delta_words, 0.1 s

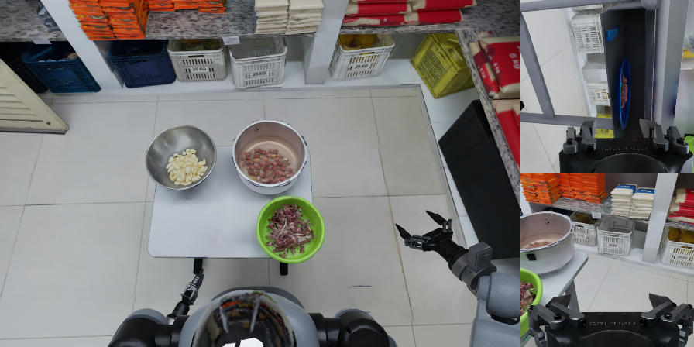R 450 934 253, -31 57 76, 93 0 38, 102. L -207 1297 129, 41 22 89, 8 -98 20, 59. Camera 1344, 1 92 38, 100 -1 0

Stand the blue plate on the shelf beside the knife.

done
